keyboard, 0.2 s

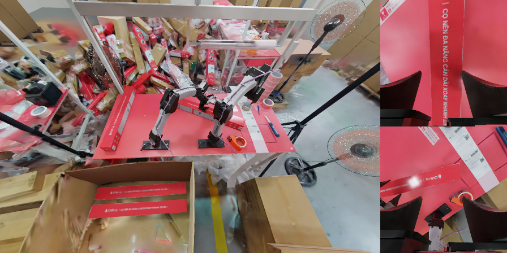R 403 577 618, 31 86 40, 79 0 -62, 87. L 179 787 735, 68 73 -8, -39 27 -88, 87. Camera 902, 3 83 55, 100 -3 0

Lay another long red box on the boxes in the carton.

L> a2 f5 s6
